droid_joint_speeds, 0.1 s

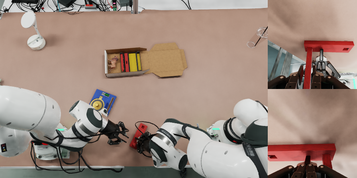R joints -40 -31 139 -132 -118 170 -17, -45 7 30, 30 54 -78, -87 49 0, 0. L joints -76 2 -15 -156 -131 152 -26, -49 72 109, -37 -63 -68, 88 -48 -4, 24. Camera -91 14 1037, 34 1 -94, 0 -100 -1

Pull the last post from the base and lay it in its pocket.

[0.00, 0.00, 0.00, 0.00, 0.00, 0.00, 0.00, 1.00, 0.00, 0.01, 0.01, 0.00, -0.01, -0.02, 0.03, 0.74]
